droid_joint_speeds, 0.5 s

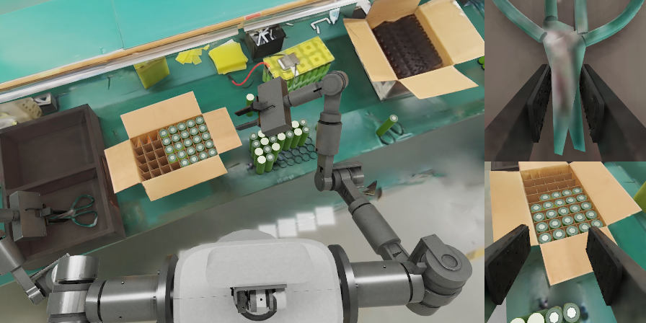R joints 153 -103 -81 -70 45 116 -56, 512 6 317, 0 81 -59, 100 0 -1, 46. L joints -87 -53 50 -97 -61 118 90, 283 705 40, 12 -40 -91, -96 -28 -1, 23. Camera 38 23 1234, 34 -2 -94, -6 -100 0

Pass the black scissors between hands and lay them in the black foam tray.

[0.00, 0.00, 0.00, 0.00, 0.00, 0.00, 0.00, 0.52, -0.02, 0.01, 0.01, -0.01, 0.01, 0.00, -0.02, 0.50]
